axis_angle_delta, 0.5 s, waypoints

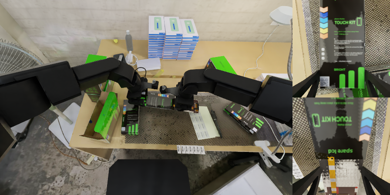R 496 -140 107, 1 1 -100, 99 -17 1, 71. L 524 29 106, -6 -41 -91, -99 17 -1, 77. Base. Camera 217 23 647, 50 -1 -87, 0 -100 1

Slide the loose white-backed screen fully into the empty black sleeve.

right position: 0.0 0.3 0.1; rotation: -0.93 0.33 0.19 0.2; gripper: 5.0
left position: 0.0 0.0 0.0; rotation: 0.99 -0.09 -0.08 0.1; gripper: 6.0
